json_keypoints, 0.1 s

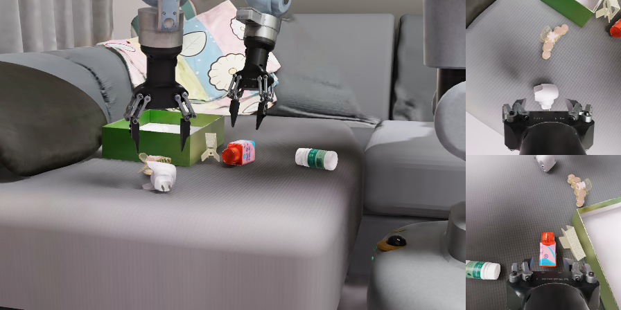R 461 -39 82, 8 33 -94, 97 -26 -1, 60. L 536 267 79, 10 -15 -98, -83 -56 0, 78. Camera 105 1296 297, 27 -94 -20, -96 -28 0
{"right": {"points": [451.1, -79.3, 194.5, 422.6, -29.0, 82.0, 499.5, -49.6, 81.5]}, "left": {"points": [524.1, 284.6, 197.4, 495.7, 239.7, 79.2, 576.7, 294.8, 79.4]}}

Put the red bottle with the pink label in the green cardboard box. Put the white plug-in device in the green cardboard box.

{"right": {"points": [452.4, -77.1, 188.6, 423.6, -26.6, 76.1, 501.5, -47.5, 75.7]}, "left": {"points": [523.5, 284.7, 197.4, 495.0, 239.8, 79.1, 576.3, 295.1, 79.4]}}
